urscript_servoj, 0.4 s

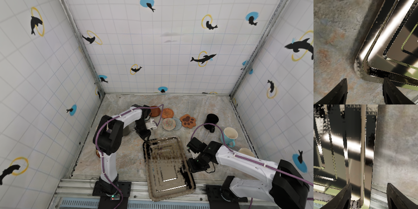R joints 48 71 38 -52 -13 33, 103 -137 54, -9 21 -97, 25 -94 -23, 41. L joints -24 112 80 -67 12 29, 281 150 53, -23 -13 -96, -74 -62 26, 40. Camera -124 46 864, 66 3 -75, 4 -100 -1
servoj([0.8394, 1.2348, 0.6579, -0.9015, -0.2247, 0.5725]) # right
rq_move(147) # right
servoj([-0.4171, 1.9621, 1.3946, -1.1729, 0.2113, 0.5098]) # left
rq_move(147) # left

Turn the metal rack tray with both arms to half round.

servoj([0.8271, 1.2242, 0.6332, -0.8531, -0.2276, 0.6008]) # right
rq_move(149) # right
servoj([-0.4103, 1.9628, 1.3740, -1.1413, 0.2267, 0.5464]) # left
rq_move(149) # left
